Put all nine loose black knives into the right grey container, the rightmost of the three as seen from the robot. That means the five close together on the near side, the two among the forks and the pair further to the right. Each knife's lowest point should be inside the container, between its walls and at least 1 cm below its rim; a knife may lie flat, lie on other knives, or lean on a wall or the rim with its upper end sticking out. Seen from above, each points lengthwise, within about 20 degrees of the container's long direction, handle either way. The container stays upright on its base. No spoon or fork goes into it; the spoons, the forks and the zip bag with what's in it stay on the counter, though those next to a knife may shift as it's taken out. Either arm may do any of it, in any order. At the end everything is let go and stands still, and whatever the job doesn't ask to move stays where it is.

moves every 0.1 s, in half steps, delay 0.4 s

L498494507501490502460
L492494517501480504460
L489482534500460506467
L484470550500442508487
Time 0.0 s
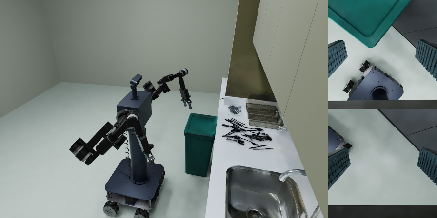C529 R484741512526596495541484410086 L565757727528596493540482410086 E500524

L482460563499426513505
L480454572497414513500
L479452574495412514500
L478452572493410512500
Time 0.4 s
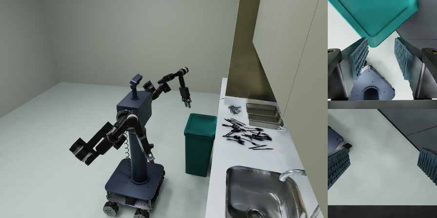C529 R484741512526596495541484410086 L563752733525597501566483426038 E500524

L478452572492410510500
L479450574490412509500
L480452572488414508500
L480452572487412506500
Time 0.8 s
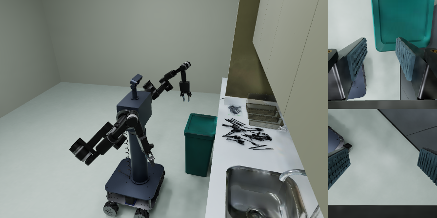C529 R484741512526596495541484410086 L559742749512599509598489485040 E500524

L482458563488422503500
L487466551489436499500
L488478530495466504500
L490486517497484505500
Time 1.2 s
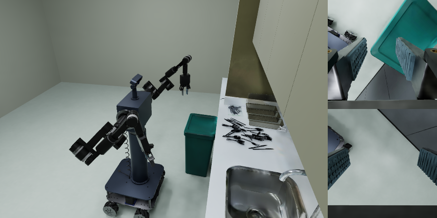C529 R484741512526596495541484410086 L556731764502600505586495551040 E500524

R498510501 L492488517499480502500
R500514500 L494494510499488502500
R500514500 L495500503
R500514500 L496504501
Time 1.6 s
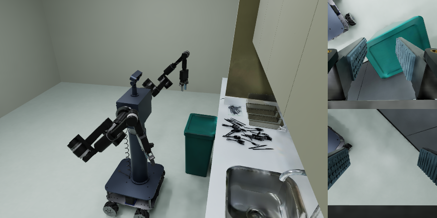C529 R484739512526596495541484410086 L554725772502600500566499576040 E500524

R500510500 L496502501
R500506500 L496502499
R500504500 L496502499
hold
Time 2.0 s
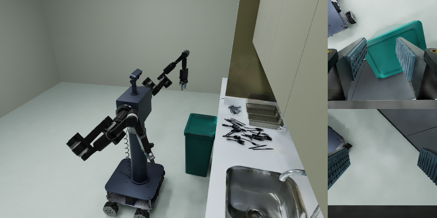C529 R484740512526596495541484410086 L554725773501600500561499579040 E500524

hold
B505499498
B509497496
B514495495
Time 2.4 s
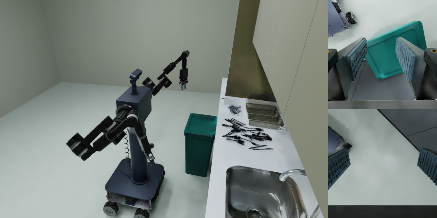C529 R484741512526596495541484410086 L554725773501600500561500579040 E500524

B517494495
B518493494
B518493494
B518493494
B518493494
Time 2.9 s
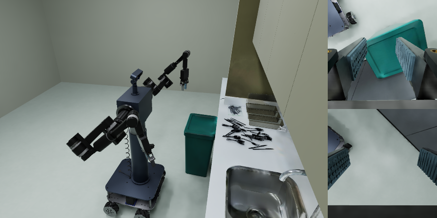C529 R486741510526596495540484410086 L557725771501600500562500579040 E500524

B518493494
B517493494
B517493494
B517493494
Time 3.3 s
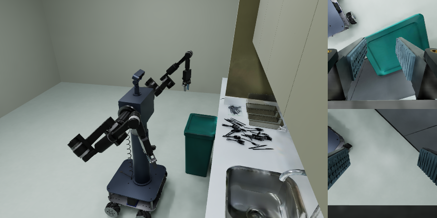C529 R488741507526596494539484410086 L562725767501600500563500578040 E500524

B518493494
B518493494
B518493493
B518493494
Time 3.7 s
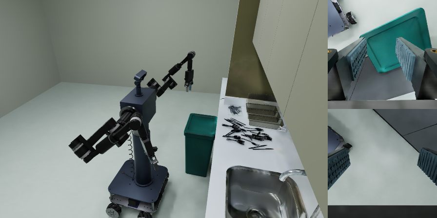C529 R490741504526596494538484409086 L567725762501600500564500577040 E500524

B518493494
B518493494
B518494494
B518494494
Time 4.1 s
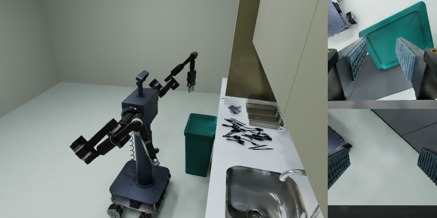C529 R493741500526596494537484409086 L573725758501600500565500576040 E500524

B517493494
B517493493
B517493494
B518493494
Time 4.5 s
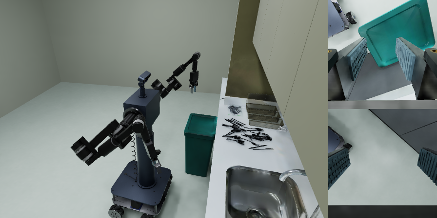C529 R495741497526596493536484408086 L578725754501600500565500576040 E500524

B518493494
B518493494
B518493494
B518493494
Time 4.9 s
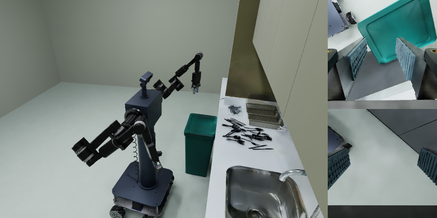C529 R497741493526596493535484408086 L584725749501600500566500575040 E500524

B518493493
B518493493
B518493494
B518493494
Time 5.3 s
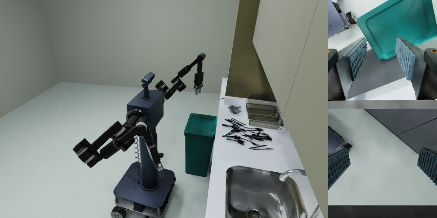C529 R500741490526596493534484407086 L589725744501600500567500574040 E500524

B518493494
B518494494
B518494494
B518493494
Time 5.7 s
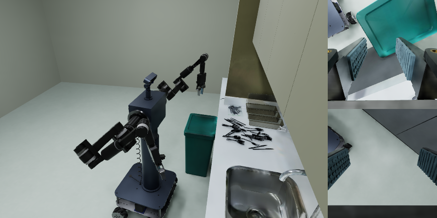C529 R502741486526596492533484407086 L594725740501600500568500573040 E500524

B518493494
B518493493
B518493493
B517493494
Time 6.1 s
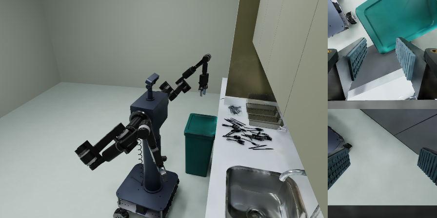C529 R504741482525596492532484407086 L599725735501600500569500572040 E500524

B517493494
B518493494
B518493494
B518493494
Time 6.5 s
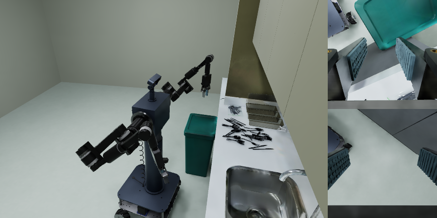C529 R506741479525596492531484406086 L604725730501600500570500572040 E500524

B518493494
B518494494
B518494494
B518494494
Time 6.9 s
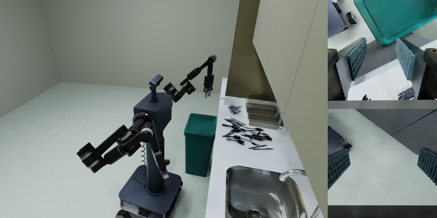C529 R508741475525596491530484406086 L609725725501600500571500571040 E500524

B518493494
B518493493
B518493494
B518493494
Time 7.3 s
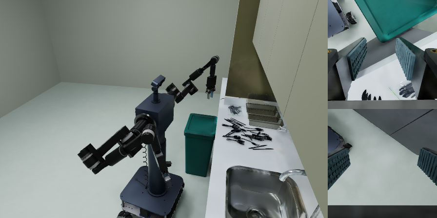C529 R510741471525596491528484405086 L614725721501600500571500570040 E500524

B518493493
B518493494
B518493494
B517493494
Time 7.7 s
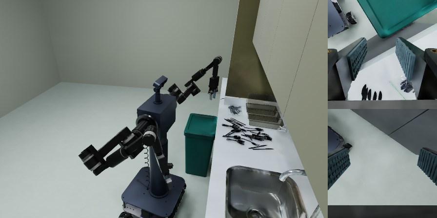C529 R512741468525596491527484405086 L619725715501600500572500569040 E500524

B517493494
B517493494
B518493494
B518494494
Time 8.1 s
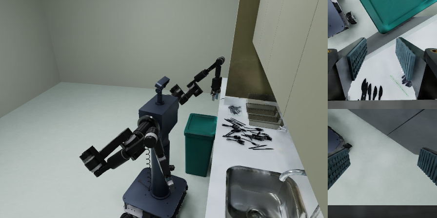C529 R514741464525596491526484405086 L624725710501600500573500568040 E500524

B518494493
B518494493
B518493494
B518493494
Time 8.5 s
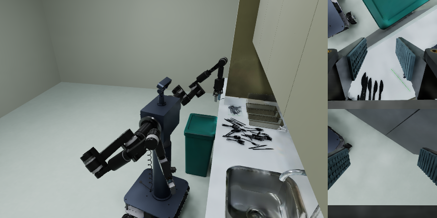C529 R516741460525596490525484405086 L629725705501600500574500567040 E500524

B518493494
B518493494
B518493494
B518493494
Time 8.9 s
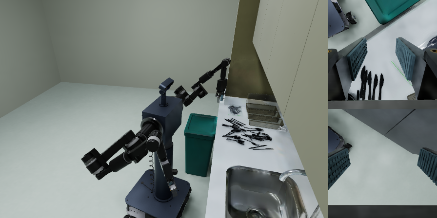C529 R517741456525596490524484404086 L633725700501600500575500566040 E500524

B518493494
B518493494
B518493493
B518494493
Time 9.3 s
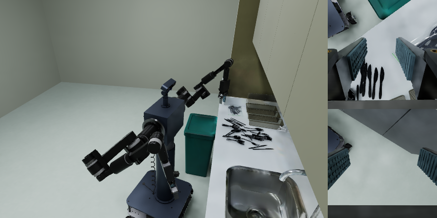C529 R519741453525596490523484404086 L638725695501600500575500566040 E500524

B518494494
B518494494
B518493494
B518493494
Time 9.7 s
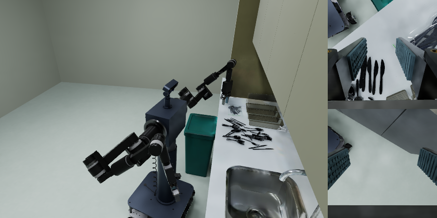C529 R521741449524596489522484404086 L643725690501600500576500565040 E500524

B518493494
B518493494
B518493494
B518493494
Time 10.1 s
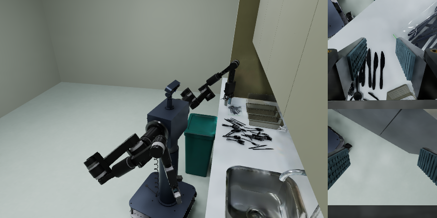C529 R523741445524596489520484403086 L647725685501600500577500564040 E500524

B518493494
B518493494
B518494494
B518494494
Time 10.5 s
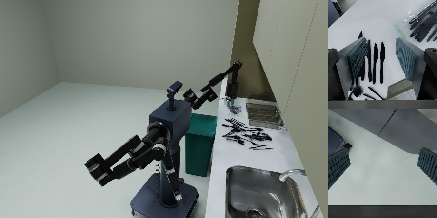C529 R524741441524596489519484403086 L652725679501600500578500563040 E500524

B518494493
B518493494
B518493494
B513495495
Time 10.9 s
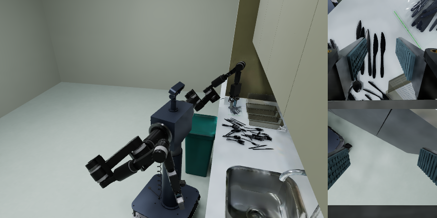C529 R526741437524596489518484403086 L656725674501600500579500562040 E500524

B508497497
hold
hold
hold
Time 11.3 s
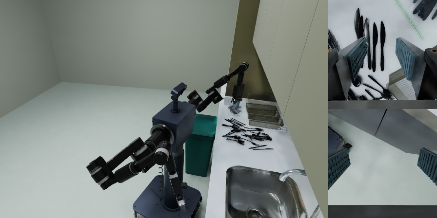C529 R527741433524596488517484403086 L660725668501600500579500561040 E500524

E733552
E733552
E689520
E620501
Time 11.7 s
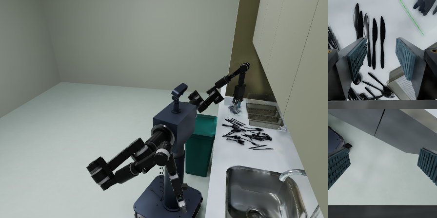C529 R527741433524596488517484403086 L661725668501600500579500561040 E509527

E547501
E509501
hold
hold
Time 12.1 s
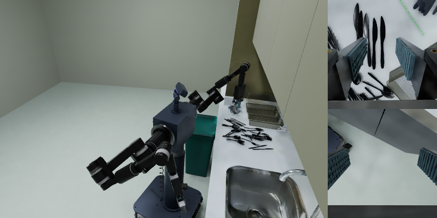C529 R527741433524596488517484403086 L661725668501600500579500561040 E539535

L502508501
L504518499
L505534497501502498500
L507548496
L507540498
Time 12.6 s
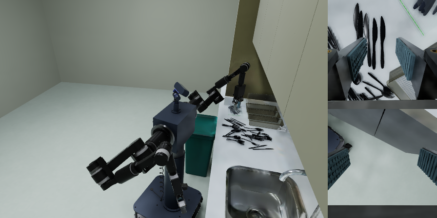C529 R527741433524596488517484403086 L661726668500600500579500561040 E547535

L504526499
L502512501
hold
hold
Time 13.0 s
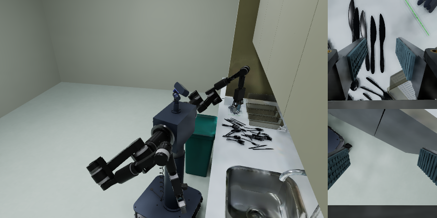C529 R527741433524596488517484403086 L662733667501600500580499560040 E547535

hold
L517520478503502503481
L534540456504502507481
L544556444506500508487
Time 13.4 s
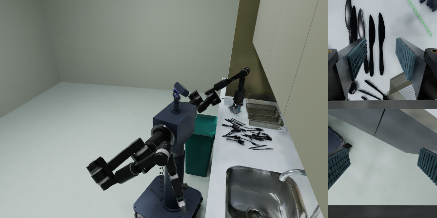C529 R527741433524596488517484403086 L662735667501600500580499560040 E547535

L545566440508500509505
L531554459507502506500
L516542480
L507528492
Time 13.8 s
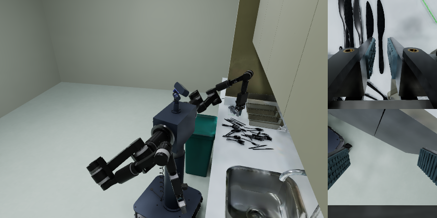C529 R527741433524596488517484403086 L669743660497600503580500560017 E547535

L501514498
L500506500
L500504500
L500502500499500502490
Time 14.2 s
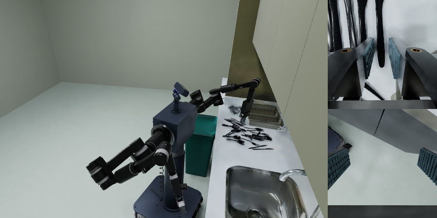C529 R527741433524596488516484403086 L674752653494600505581501559020 E547535

L500502500499500502490
L498500499500500500492
L499500498
hold
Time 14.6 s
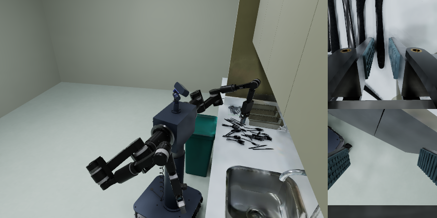C529 R527741433524596488516484403086 L674753653494600505580501559018 E547535

hold
hold
L500486500
L500474500502500499500
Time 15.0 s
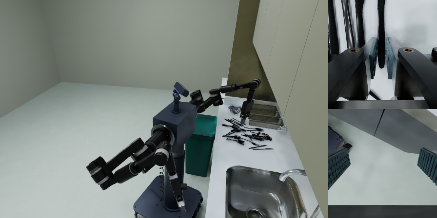C529 R527741433524596488516484403086 L674753653494600505581501559011 E547535

L500450500
L500428500
L501442498
L501460498501500498500
L500482500
L500496500
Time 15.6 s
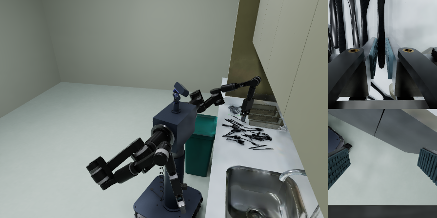C529 R527741433524596488516484403086 L674743653495600506580501559011 E547535

hold
hold
L509492498500498500500
L518484497499494498500
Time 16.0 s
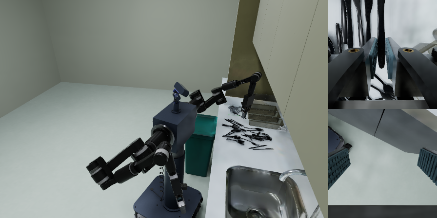C529 R527741433524596488516484403086 L674738653496600506581500559011 E547535

L547478491497482497500
L572472484493472496500
L596480478492464491500
L616486474493458489500
L621490473493456489500
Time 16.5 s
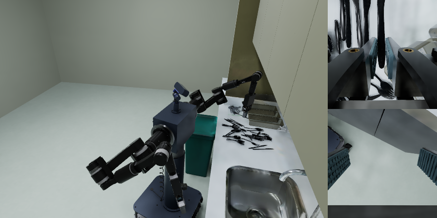C529 R527741433524596488516484403086 L678735653496600505576500565011 E547535

L621490471493454489500
L603516477498460493500
L584542479501468498500
L544562484501486502500
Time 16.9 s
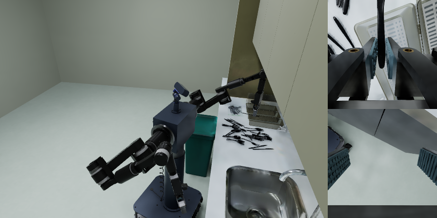C529 R527741433524596488517484403086 L701731648502600498553500585011 E547535

L511578493503496509500
L500560500503500509500
L500538500
L500518500500500500512
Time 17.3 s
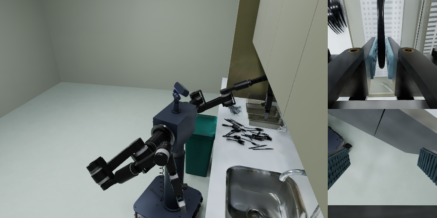C529 R527741433524596488516484403086 L719738644505600498532500595011 E547535

L499508502500500500512
L500502500500500500509
hold
hold
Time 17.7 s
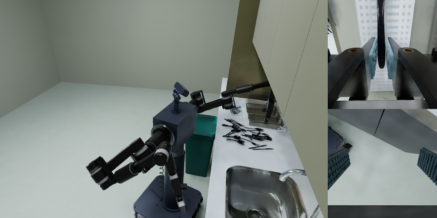C529 R527741433524596488516484403086 L719748644501600500533500595013 E547535

hold
L498486499
L498472501
L470456510
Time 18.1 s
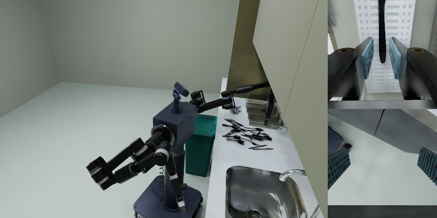C529 R527741433524596488516484403086 L719748644501600500532500595021 E547535

L445444517
L414450531499510502521
L391456539499518502521
L381478544500534500515
L377496543500548500500
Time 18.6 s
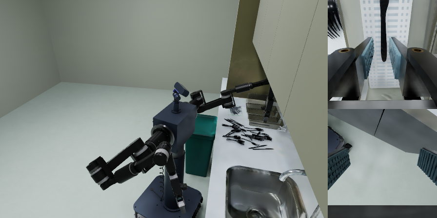C529 R527741433524596488516484403086 L713740645501600500533499595021 E547535

L377502541500550500500
L374504540500550500500
L389504536498544499500
L405502532498538499500
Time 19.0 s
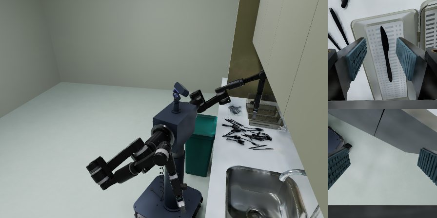C529 R527741433524596488516484403086 L688734653501600500555499584041 E547535

L436502521500526500500
L461502511500516500500
L482500505500508500500
L495500503
